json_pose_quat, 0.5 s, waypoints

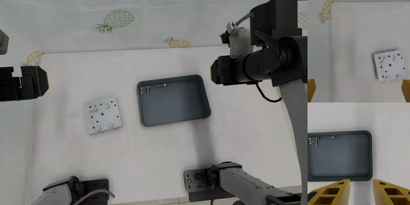R 287 -223 262, 38 6 -92, 4 -100 -5, 25. L 271 274 315, 45 0 -89, 0 -100 0, 94. Camera 77 2 702, 30 -7 -95, -9 -99 4
{"right": {"position": [0.287, -0.223, 0.262], "rotation": [0.028, -0.981, -0.016, -0.192], "gripper": 0.025}, "left": {"position": [0.271, 0.274, 0.315], "rotation": [0.001, 0.972, -0.002, 0.233], "gripper": 0.094}}

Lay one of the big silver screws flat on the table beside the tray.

{"right": {"position": [0.324, -0.086, 0.118], "rotation": [0.074, -0.993, 0.016, -0.087], "gripper": 0.014}}
